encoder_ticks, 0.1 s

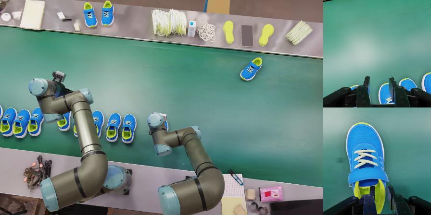R joints 111 -95 140 -132 -97 -153, 258 -2 39, -2 -14 -99, -8 -99 14, 24. L joints 118 -95 115 -125 -103 -138, 399 509 229, 33 -9 -94, -26 -97 0, 35. Camera -132 -39 1714, 32 4 -95, 12 -99 0
3315,970,3645,546,948,306,24,3391,962,3359,626,873,475,35

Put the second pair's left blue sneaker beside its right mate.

3319,946,3628,586,948,310,24,3391,962,3359,626,873,475,36
